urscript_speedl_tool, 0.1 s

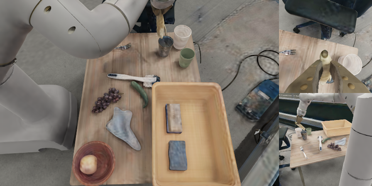R 84 544 691, 1 90 44, 96 -12 23, 25. Camera 774, -1 89 46, 100 1 0

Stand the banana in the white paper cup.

speedl(in_tool([0.029, 0.235, -0.034, -0.12, 0.89, 0.22]), a=5)
rq_move(255)
